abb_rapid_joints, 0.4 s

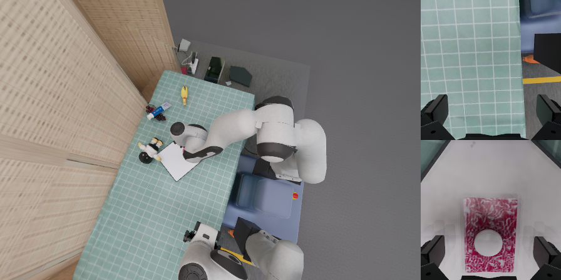R joints 12 33 -1 -113 1 146 44, 599 -138 30, 0 0 -100, -98 -18 0, 85. L joints -1 -41 0 -155 -1 113 46, 322 247 296, -3 -1 -100, -100 2 3, 85. Camera 368 44 1076, 10 -25 -96, -93 -36 0
T_ROB_R: MoveAbsJ [11.9,33.2,-1.2,-113.3,1.2,146.4,44.2], vmax, fine, tool0;
T_ROB_R: g_MoveTo 85.0;
T_ROB_L: MoveAbsJ [-0.6,-40.5,0.3,-154.8,-0.6,112.7,46.1], vmax, fine, tool0;
T_ROB_L: g_MoveTo 85.0;

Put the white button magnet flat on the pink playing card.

T_ROB_R: MoveAbsJ [11.9,28.7,-1.3,-114.1,1.0,142.7,44.4], vmax, fine, tool0;
